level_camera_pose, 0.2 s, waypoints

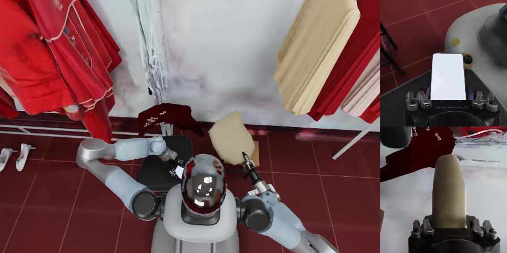R 308 1229 524, -41 -8 91, 3 -100 -7, 60. L -53 1349 446, 44 86 -25, -50 0 -87, 70. Camera 1817, 0 86 50, 100 0 0
R577807381459492591503400493060 L487837361544586475450500413070

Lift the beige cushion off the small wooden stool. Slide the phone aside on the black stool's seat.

R576806381458492590503400493019 L487837361544586475450500413029
